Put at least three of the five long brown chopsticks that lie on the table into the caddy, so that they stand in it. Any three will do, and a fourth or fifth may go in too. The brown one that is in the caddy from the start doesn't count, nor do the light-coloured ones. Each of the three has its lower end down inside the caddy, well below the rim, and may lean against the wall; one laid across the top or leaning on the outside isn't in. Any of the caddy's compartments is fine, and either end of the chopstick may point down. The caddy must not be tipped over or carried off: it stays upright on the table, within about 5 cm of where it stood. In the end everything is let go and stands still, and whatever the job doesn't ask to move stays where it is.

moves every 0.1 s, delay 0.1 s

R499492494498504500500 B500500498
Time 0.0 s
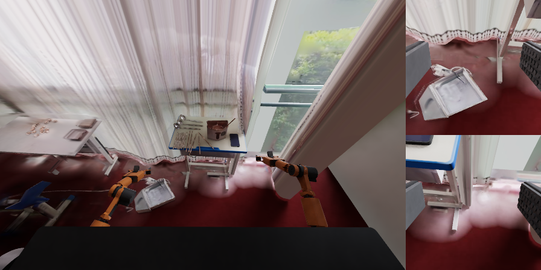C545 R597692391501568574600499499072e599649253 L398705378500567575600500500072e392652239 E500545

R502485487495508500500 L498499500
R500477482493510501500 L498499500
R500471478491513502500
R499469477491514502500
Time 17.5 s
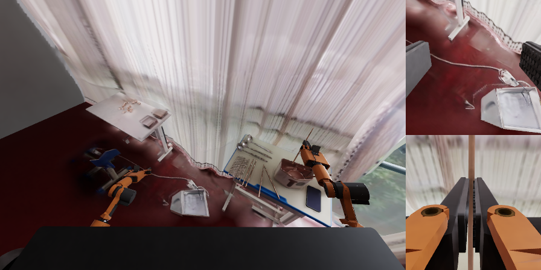C545 R640644376536526590593502462003e619651229 L401708376499567575600500501072e397655237 E500545

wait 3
R500513501
R500525501
R500531499
R498534498
R498532497
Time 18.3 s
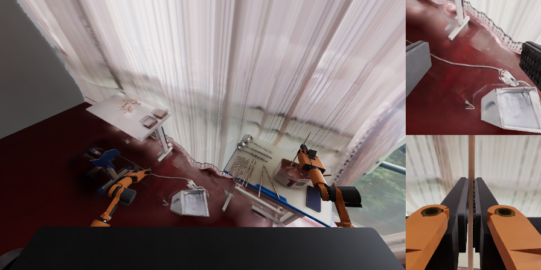C545 R640654376536525590593502462003e616652226 L401708376499567575600500501072e397655237 E500545

R498532497
R499533497
R499529498
R499518499
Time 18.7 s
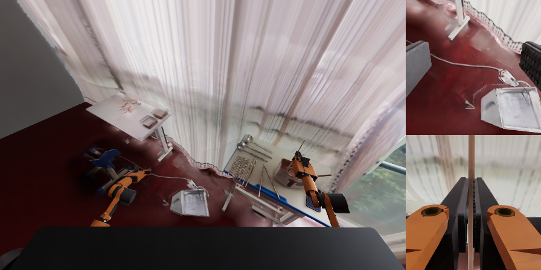C545 R639668375536525590593502462003e610653223 L401708376499567575600500501072e397655237 E500545

R498514499
R499516498
R499515498
R499511499
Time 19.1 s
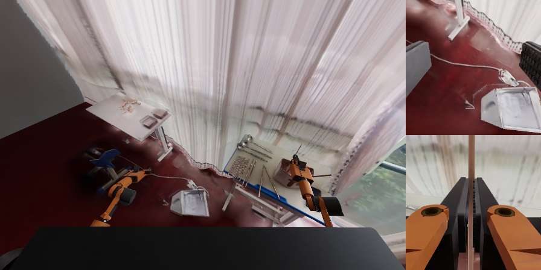C545 R639675374536525590593502462003e607653222 L401708376499567575600500501072e397655237 E500545

R500509500
R500508500
R500506499
R499505499
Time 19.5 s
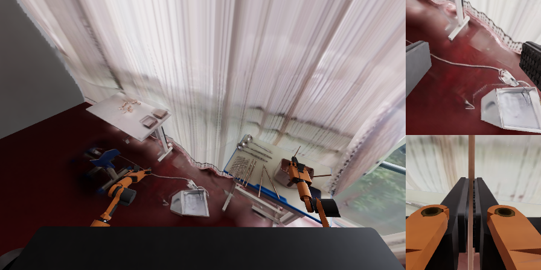C545 R639679374536525590593502462003e605654222 L401708376499567575600500501072e397655237 E500545

R499505500
R500505500
R500505499
R500503500
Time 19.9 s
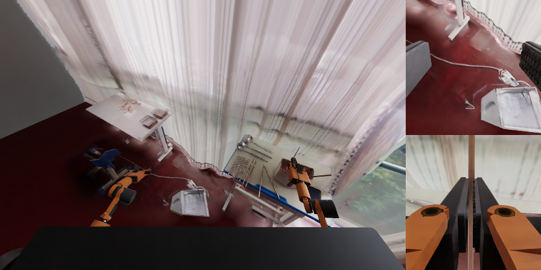C545 R639681374536525590593502462003e603654222 L401708376499567575600500501072e397655237 E500545

hold
hold
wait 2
R500500500500501500514
R500500500500501500514
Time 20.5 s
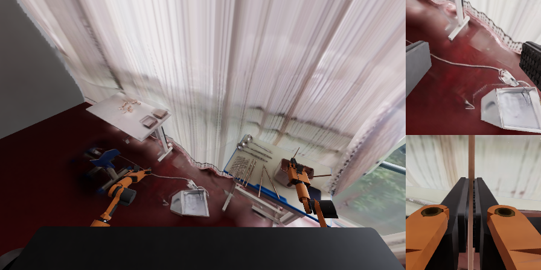C545 R639682374536526590593502462003e603654222 L401708376499567575600500501072e397655237 E500545

R499501500500500500512
hold
hold
hold
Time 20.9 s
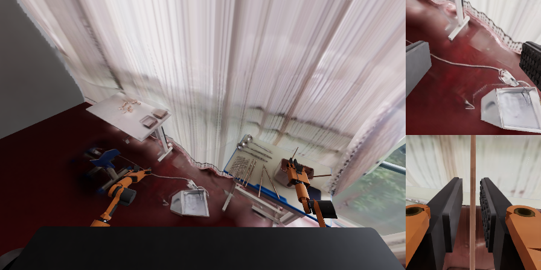C545 R639682374536526590592502462015e602654221 L401708376499567575600500501072e397655237 E500545

hold
R496495490497500501500
R492491480494500502500
R484490478490500504500
R476490480486501506500
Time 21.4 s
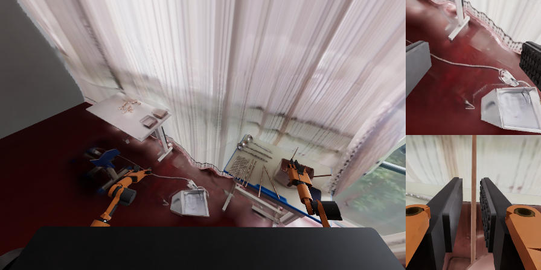C545 R636679368536532588592502461015e604653219 L401708376499567575600500501072e397655237 E500545

R482492487490501504500
R480496501491502504500
R471500509487503506500
R476499509491502505500
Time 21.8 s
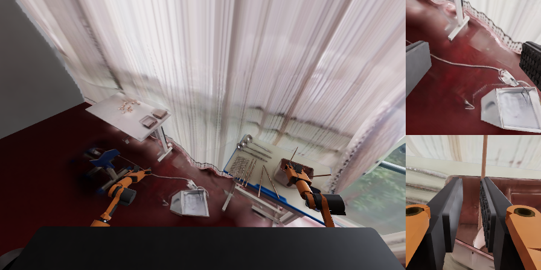C545 R627678364536551579591500459015e604654223 L401708376499567575600500501072e397655237 E500545

R477497512492502504500
R471500514488503505500
R474499513490503505500
R474498514491503505500
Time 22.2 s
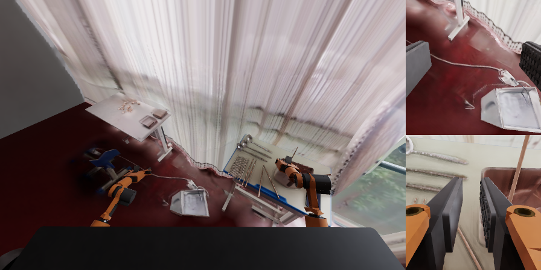C545 R616677370534564569589501455015e593655242 L401708376499567575600500502072e397655237 E500545

R470501515488503507500
R474499514491502506500
R475502513489502506500
R472506514485503508500
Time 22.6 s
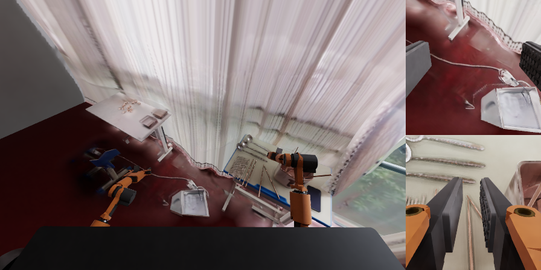C545 R605678375531577556588500452015e584650261 L401708376499567575600500501072e397655237 E500545

R474509513484503509500
R478510513485502509500
R482515511485501509500
R485517509485502509500
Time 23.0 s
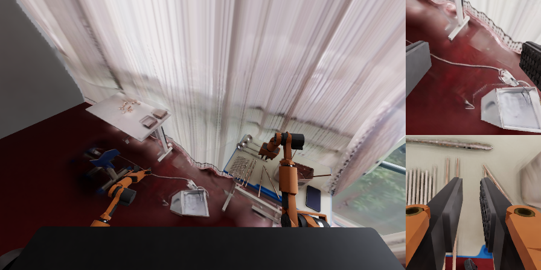C545 R596684379521592534586499448015e578641281 L401708376499567574600500501072e397655237 E500545

R488520507485501510500
R492522506485501510500
R495523505485501509500
R497522503487500508500
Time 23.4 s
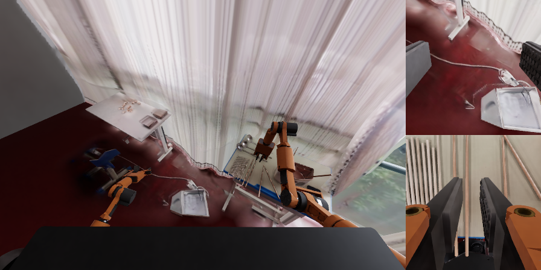C545 R590694381508599511585499447015e581630297 L401708376499567574600500501072e397655237 E500545

R499514503491500506500
R500511502496500503500
R501511501
R500511500
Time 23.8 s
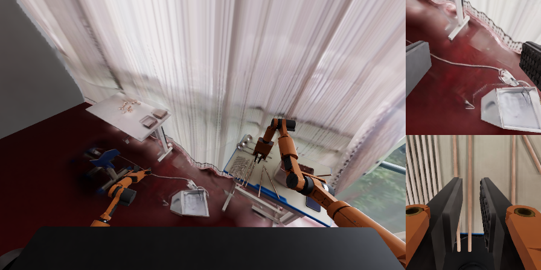C545 R590700383501600500585500447015e586621306 L401708376499567574600500501072e397655237 E500545

R499510500
R500507500
R500506500
R500506500
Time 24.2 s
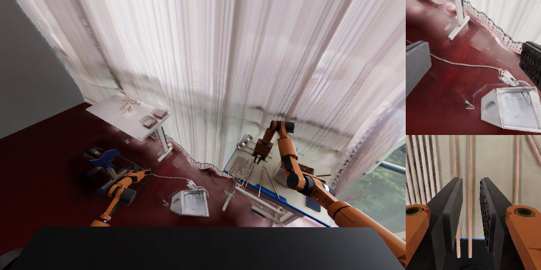C545 R590703383500600501585500447015e586621306 L401708376499567574600500501072e397655237 E500545

R500505500
R500505500
R500505500
R500503500
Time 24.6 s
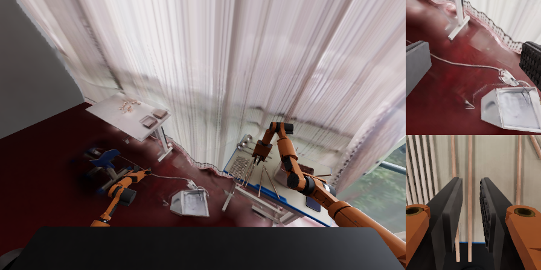C545 R590706383500600501585500447015e587621305 L401708376499567574600500501072e397655237 E500545

hold
hold
hold
R499507500
R499514500
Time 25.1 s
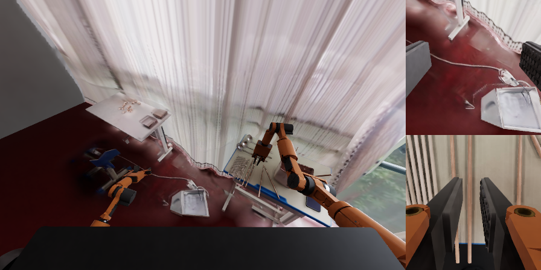C545 R590707383500600501585500447015e587621305 L401708376499567574600500501072e397655237 E500545

R499518500
R499518501
R499515500
R499510500
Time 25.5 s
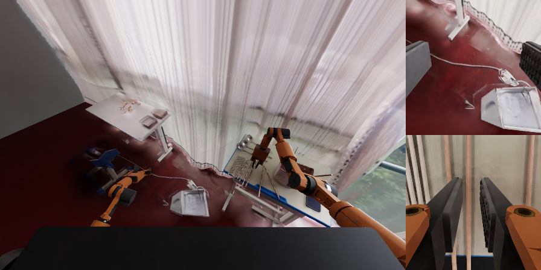C545 R590715382500600500585499447015e588621306 L401708376499567574600500501072e397655237 E500545

R500508500
R500508500
R500507500
R500506500
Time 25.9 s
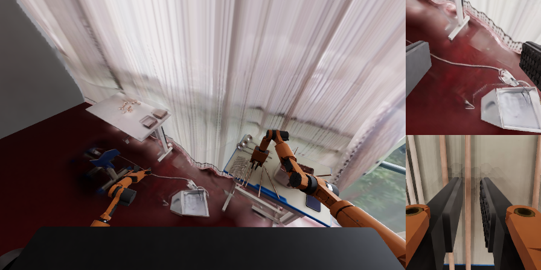C545 R590719382500600500585500447015e589620306 L401708376499567574600500501072e397655237 E500545

R500505501
R500504501
R500504500
R500505500
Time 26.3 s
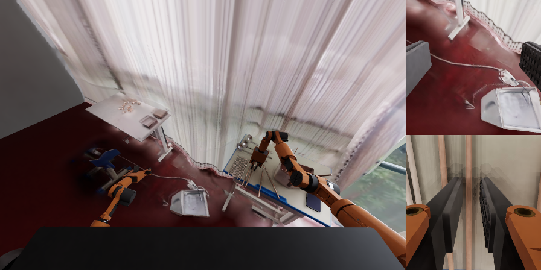C545 R589721382500600500585500447015e590620307 L401708376499567574600500501072e397655237 E500545

R500503500
hold
hold
hold
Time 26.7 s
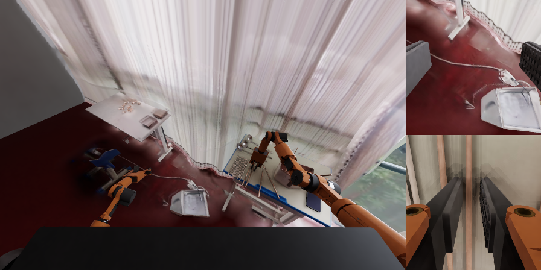C545 R589722382500600500585500447015e590619307 L401708376499567574600500501072e397655237 E500545

R500501500
R500502500
R500503500
R500504500
R500502500500500500485
R500500500501500500485
